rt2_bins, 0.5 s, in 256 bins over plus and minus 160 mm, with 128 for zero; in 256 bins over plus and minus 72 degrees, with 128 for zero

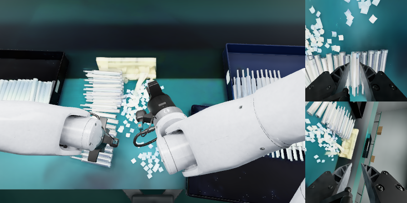R 410 1 221, 86 27 -42, 36 25 90, 23. L 290 172 35, 17 -4 -98, -96 20 -17, 25. Camera 107 -3 750, 43 0 -90, 0 -100 0

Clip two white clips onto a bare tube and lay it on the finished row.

0 128 128 128 128 128 128 185 129 128 164 128 128 128 178
